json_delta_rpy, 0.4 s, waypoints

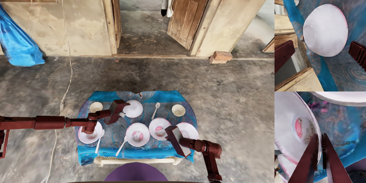R 381 -205 46, 40 25 -88, -75 -46 -47, 5. L 574 79 75, 52 -50 -69, -51 47 -72, 91. Base. Camera 105 -1 904, 61 -1 -79, 0 -100 1

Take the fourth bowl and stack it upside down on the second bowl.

{"right": {"position": {"x": -0.3, "y": 0.2, "z": -0.1}, "rotation": {"roll": -0.2, "pitch": 0.3, "yaw": 0.3}, "grip": 0.00}, "left": {"position": {"x": 0.9, "y": 1.7, "z": 2.0}, "rotation": {"roll": 0.0, "pitch": -0.4, "yaw": -0.2}, "grip": 0.93}}
